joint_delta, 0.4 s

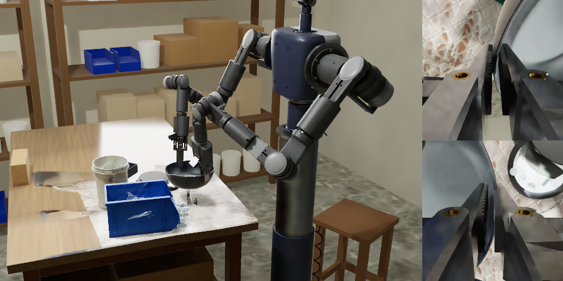R joints -66 83 77 -108 31 114 21, 460 -147 114, 16 32 -93, 15 -94 -30, 5. L joints -128 -90 146 -93 -55 96 -89, 413 37 126, -21 -39 -90, 38 -88 30, 5. Camera 973 1687 908, -31 -89 -34, -94 33 0

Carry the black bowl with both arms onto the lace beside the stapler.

R490512466486485490545495 L521520483467500521516495
